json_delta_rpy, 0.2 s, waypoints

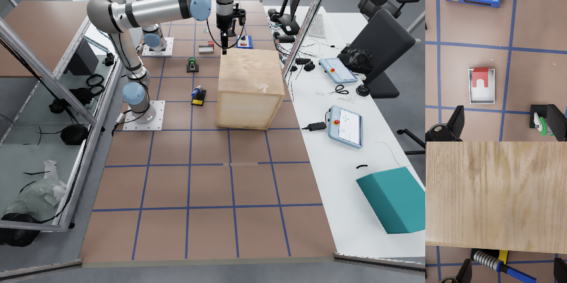R 511 -247 402, 5 -5 -100, -1 -100 5, 89. L 510 278 346, -1 0 -100, 8 -100 0, 88. Camera 424 -1124 996, 2 48 -88, 100 -2 2

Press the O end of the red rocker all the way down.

{"left": {"position": {"x": 7.4, "y": 1.8, "z": -7.8}, "rotation": {"roll": 0.0, "pitch": -0.8, "yaw": -0.4}, "grip": 0.55}}
